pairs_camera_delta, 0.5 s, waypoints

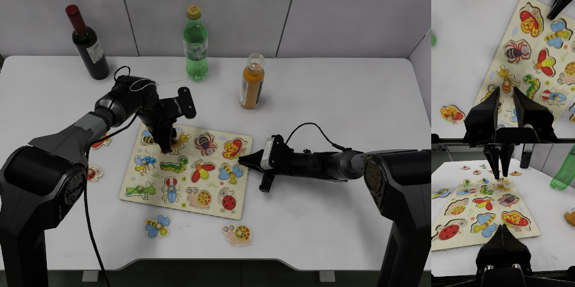R 72 44 901, -86 -3 52, 28 -86 42, 0. L -113 -20 893, 18 37 91, 26 87 -41, 26. Camera 847, 1 -43 -90

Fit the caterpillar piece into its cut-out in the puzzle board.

R: position x=+3 y=+5 z=+5 rotation rx=-0.7 ry=+1.3 rz=-0.5 | L: position x=-202 y=+11 z=-26 rotation rx=+1.1 ry=-3.3 rz=+21.2 grip=+1
